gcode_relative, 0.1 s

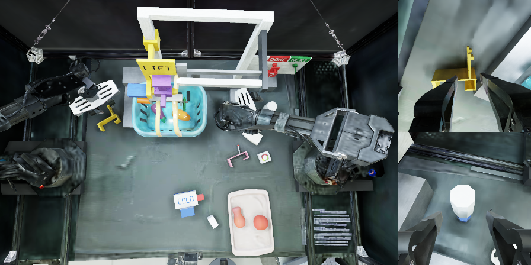R 193 -247 93, 19 -68 -71, -97 -26 -1, 58. L 205 296 77, -1 0 -100, 52 -86 0, 30. Camera 1 -1 899, 14 -3 -99, 0 -100 3

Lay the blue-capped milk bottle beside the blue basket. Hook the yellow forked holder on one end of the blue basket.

T1 G91 G1 X1.7 Y-3.4 Z-3.6 A0.1 B0.0 C-0.4 S59.2
T2 G91 G1 X0.1 Y-0.7 Z-4.9 A0.0 B0.0 C0.0 S30.3
